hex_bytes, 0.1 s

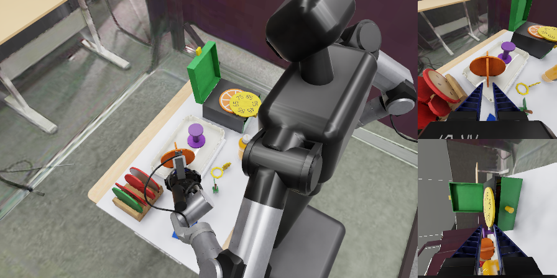R 239 1061 833, -81 21 55, 22 97 -6, 28. L -102 1048 553, -19 54 82, 98 1 22, 25. Camera 1182, 0 84 55, 100 0 0

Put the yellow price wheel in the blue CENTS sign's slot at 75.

81081F80882B823847B97800800800800800800C0F
